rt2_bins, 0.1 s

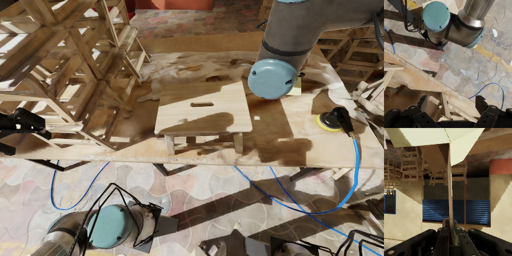R 596 -159 553, 95 -30 0, 30 95 0, 6. L 149 504 419, 3 3 -100, -64 77 0, 88. Camera 71 4 750, 50 20 -84, 22 -97 -10

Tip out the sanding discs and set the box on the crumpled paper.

0 131 123 116 128 128 134 235 128 128 128 128 128 128 0
